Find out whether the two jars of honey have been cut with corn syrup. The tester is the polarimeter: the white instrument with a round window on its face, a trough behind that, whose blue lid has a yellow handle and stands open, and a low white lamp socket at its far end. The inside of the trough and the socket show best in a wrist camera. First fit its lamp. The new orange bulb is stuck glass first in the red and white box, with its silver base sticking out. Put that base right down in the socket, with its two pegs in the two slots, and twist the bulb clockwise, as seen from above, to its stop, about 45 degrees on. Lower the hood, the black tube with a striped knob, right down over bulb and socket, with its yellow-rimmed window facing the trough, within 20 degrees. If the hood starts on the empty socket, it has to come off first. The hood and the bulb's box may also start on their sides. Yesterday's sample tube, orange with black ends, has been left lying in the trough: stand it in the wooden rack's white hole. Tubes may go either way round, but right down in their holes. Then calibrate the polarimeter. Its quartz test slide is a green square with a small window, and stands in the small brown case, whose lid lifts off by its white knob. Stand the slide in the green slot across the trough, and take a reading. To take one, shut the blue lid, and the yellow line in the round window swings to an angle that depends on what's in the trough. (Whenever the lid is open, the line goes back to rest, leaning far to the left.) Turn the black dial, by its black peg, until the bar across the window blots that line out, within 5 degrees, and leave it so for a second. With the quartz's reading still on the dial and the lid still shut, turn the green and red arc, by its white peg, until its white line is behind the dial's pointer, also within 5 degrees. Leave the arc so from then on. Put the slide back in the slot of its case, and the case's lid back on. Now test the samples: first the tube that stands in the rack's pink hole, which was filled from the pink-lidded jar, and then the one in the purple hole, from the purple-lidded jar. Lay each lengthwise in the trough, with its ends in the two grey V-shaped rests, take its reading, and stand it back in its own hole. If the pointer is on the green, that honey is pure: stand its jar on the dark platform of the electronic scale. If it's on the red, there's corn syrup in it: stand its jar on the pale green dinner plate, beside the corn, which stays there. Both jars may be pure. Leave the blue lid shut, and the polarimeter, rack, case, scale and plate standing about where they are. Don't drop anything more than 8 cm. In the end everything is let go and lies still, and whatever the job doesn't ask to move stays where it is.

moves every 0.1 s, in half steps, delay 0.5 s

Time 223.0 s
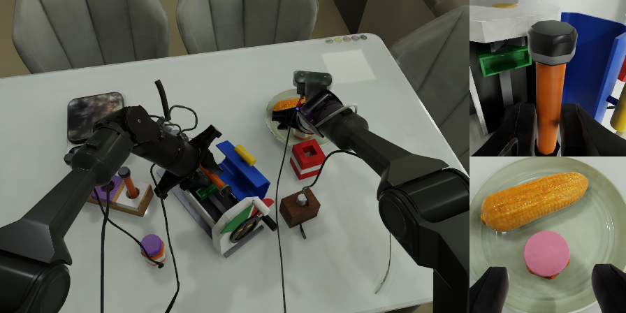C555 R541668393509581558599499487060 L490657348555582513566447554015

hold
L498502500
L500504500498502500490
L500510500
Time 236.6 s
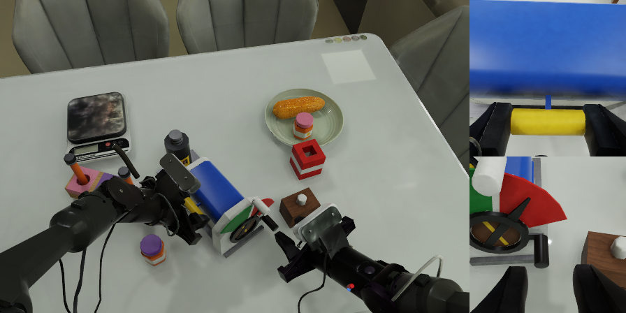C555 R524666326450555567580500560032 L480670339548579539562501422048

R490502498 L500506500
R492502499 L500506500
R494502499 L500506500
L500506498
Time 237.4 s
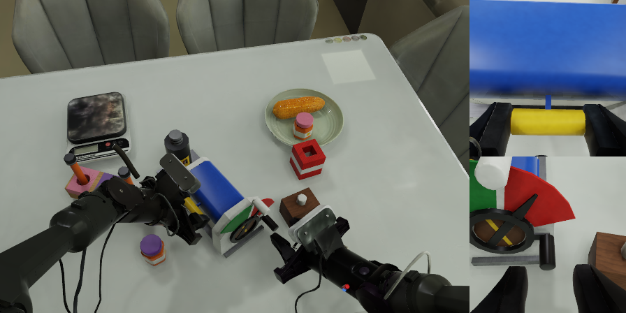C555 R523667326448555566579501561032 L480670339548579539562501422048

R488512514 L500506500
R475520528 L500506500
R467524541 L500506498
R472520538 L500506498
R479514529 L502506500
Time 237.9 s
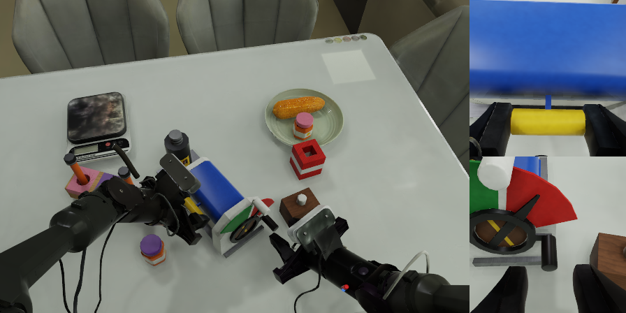C555 R522668326448555566579501562032 L480670339548579539562501422048

R489504517 L500506500
R496498510 L500506498
R499492506 L502506498
R501492506 L502506498
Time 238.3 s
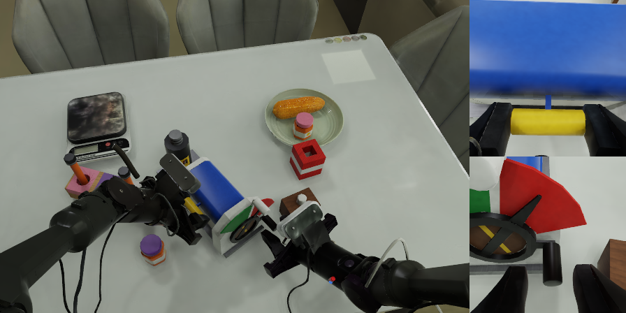C555 R518672330448555565578501562032 L480670339548579539562501422048

R501492506 L500506500
R501492504 L500506500
R501492504 L500506500
R502494502 L500506498
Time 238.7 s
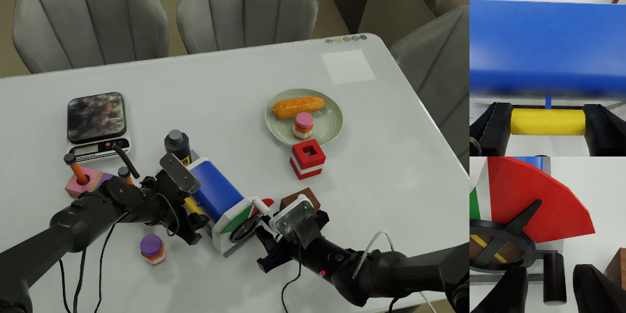C555 R516674333448556565578501562032 L480670339548579539562501422048

R500494502 L500506498
R500494500 L502506498
R500496500 L502506498
R500496500 L500506500
L500506500
L500506500
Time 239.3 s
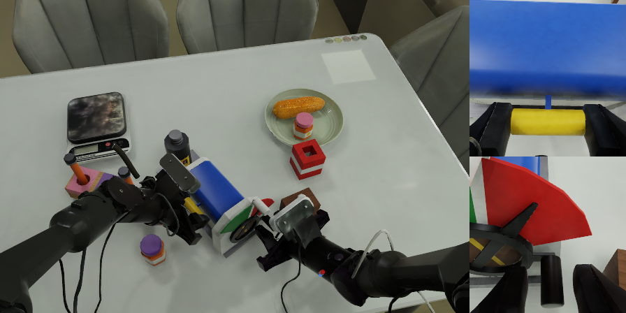C555 R516674333448555565579501562032 L480670339548579539562501422048

L500506500
L502506498
L502506498
R500500500500500500477 L500506498
R500500500500500500477 L500506500
R500500500500500500490 L500506500
R500500500500500502494 L500506500
R500500500498500502494 L500506498
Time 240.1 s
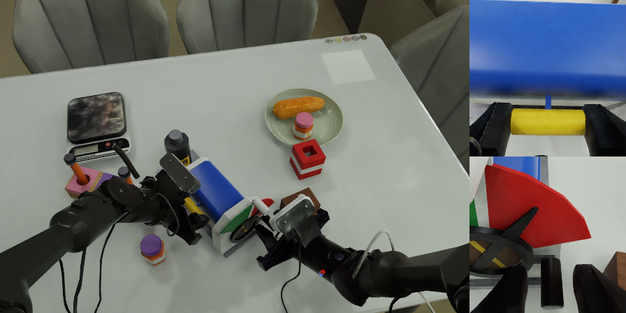C555 R516673333448555566579501562032 L480670339548579539562501422048

R500500500498500502494 L502506498
R498484498 L502506498
R498468498500500500490 L500506500
R491450491 L500506500
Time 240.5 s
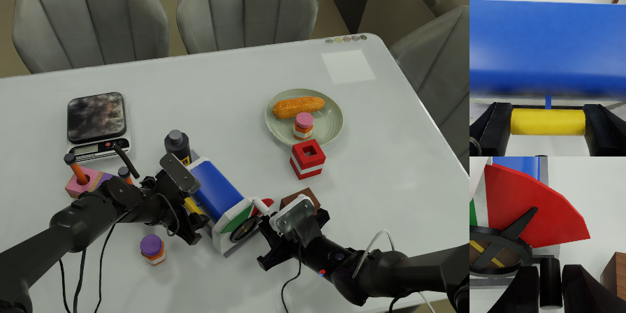C555 R516673333448555566579500562015 L480670339548579539562501422048

R482440483 L500506498
R481454481 L502506498
R482472483 L500506500
R493492493 L500506500
R498504500 L500506500
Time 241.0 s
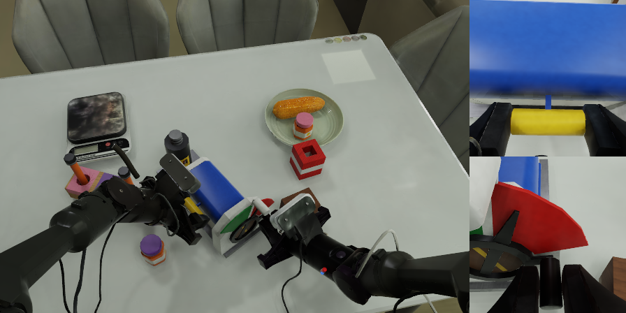C555 R516670333448554566578501562015 L480670339548579539562501422048

R502506500 L502506498
R502506500 L502506498
R502506502 L500506498
R502506500 L500506500
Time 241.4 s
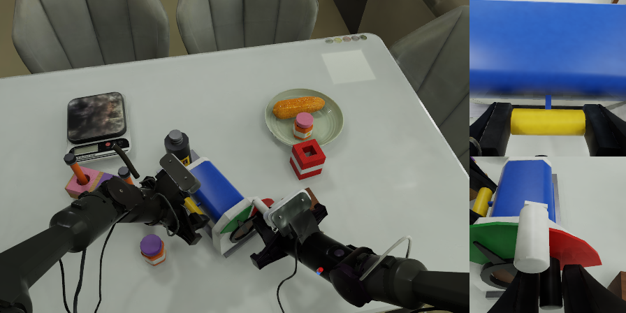C555 R513663330447554565578501562015 L480670339548579539562501422048

R502506500 L500506500
R502506502 L500506500
R502504500 L500506498
R502504500 L502506498
R502504500 L502506498
R502504500 L500506500
R500504500 L500506500
L500506500
L500506498
L500506500
L502506500
L502506498
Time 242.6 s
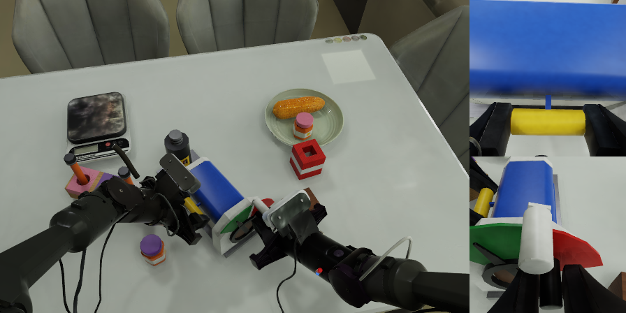C555 R513663330448554566578501562015 L480670339548579539562501422048

R500502500498500500516 L502506498
R500502500498500500516 L500506500
R500502500498500500512 L500506500
L500506500
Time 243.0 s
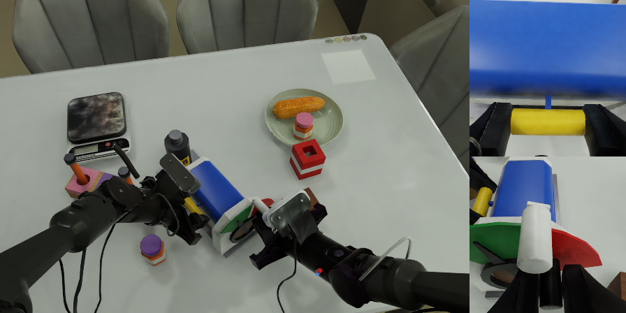C555 R513663330448554566578500562015 L480670339548579539562501422048

L500506498
L502506498
L502506498
R506492491 L500506500
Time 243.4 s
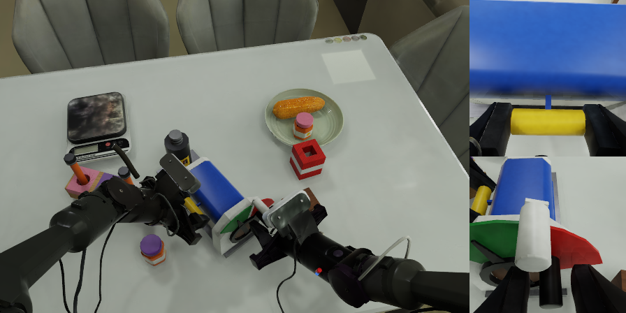C555 R513664330448555566579501562029 L480670339548579539562501422048

R513486482 L500506500
R526474466 L500506500
R538468453 L500506500
R550460451498502498500 L502506498
R558454457496506499500 L502506498
R571432497501516504500 L500506500
